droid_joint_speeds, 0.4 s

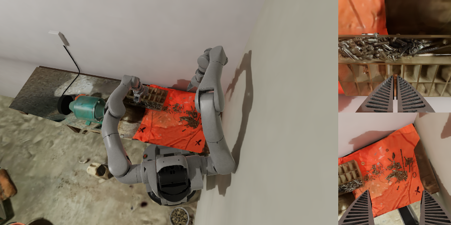R joints 68 17 152 -86 -97 -70 -51, 484 -213 357, 1 6 -100, -67 -74 -5, 119. L joints -14 16 129 -48 56 -48 -2, 711 140 78, 35 -14 -93, 36 93 0, 6. Camera -183 12 1418, 47 -3 -88, -10 -99 -2

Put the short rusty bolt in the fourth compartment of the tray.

[0.00, 0.00, 0.00, 0.00, 0.00, 0.00, 0.00, 0.01, 0.16, -0.12, 0.03, 0.23, 0.06, 0.03, 0.12, 0.84]
